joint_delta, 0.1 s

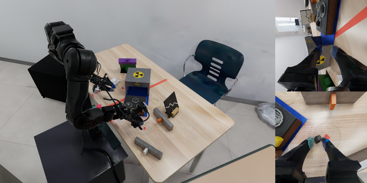R joints -24 21 -1 91 23 -6 -30, 223 -229 35, 57 -3 -82, -6 -100 -1, 20. L joints 2 -44 58 84 62 20 -1, 209 60 78, 61 -68 -41, -32 26 -91, 22. Camera -124 -718 825, 41 61 -68, 83 -56 0

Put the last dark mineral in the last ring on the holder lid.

R520501476591476461412480 L500500500500500500500499
